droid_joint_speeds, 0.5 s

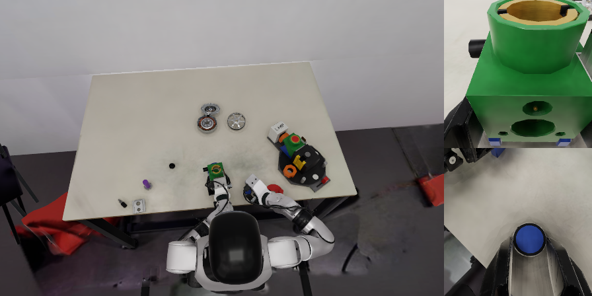R joints -18 -57 32 -24 52 44 4, 271 -100 15, 51 49 -71, 70 -71 1, 31. L joints -17 4 -44 7 -24 7 59, 341 32 35, 95 16 -26, 17 -99 0, 63. Camera -100 35 1049, 49 -3 -87, -5 -100 0

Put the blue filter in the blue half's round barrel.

[-0.05, -0.05, -0.09, -0.09, 0.14, 0.13, -0.04, 0.78, -0.01, 0.03, 0.02, -0.21, -0.04, 0.19, 0.07, 0.40]
